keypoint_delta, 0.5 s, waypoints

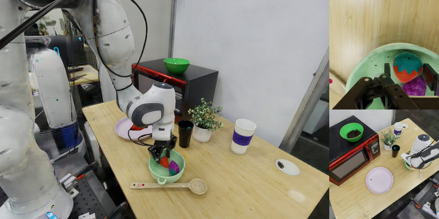R -1 555 535, 0 100 0, 77 0 63, 51. Camera 598, 1 50 87, 100 -1 0

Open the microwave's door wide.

R500420500503500503497500497
